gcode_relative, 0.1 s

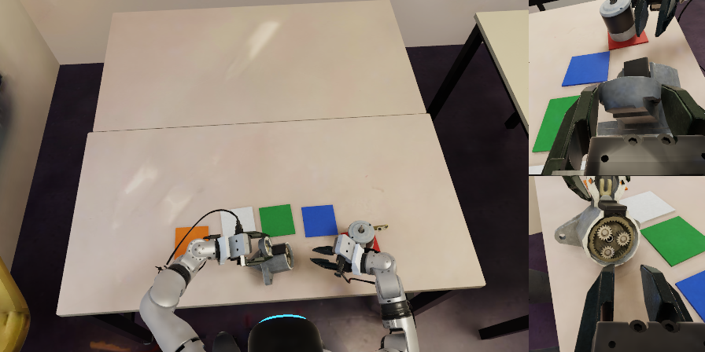R 289 -103 89, 31 88 -35, 93 -36 -7, 22. L 313 21 103, 14 -95 -27, -98 -9 -20, 50. Camera -18 41 1085, 48 -2 -88, -5 -100 0

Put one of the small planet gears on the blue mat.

T1 G91 G1 X0.6 Y4.3 Z-1.7 A-0.3 B0.9 C2.0 S22.2
T2 G91 G1 X0.0 Y0.0 Z0.0 A0.0 B0.0 C0.0 S30.4
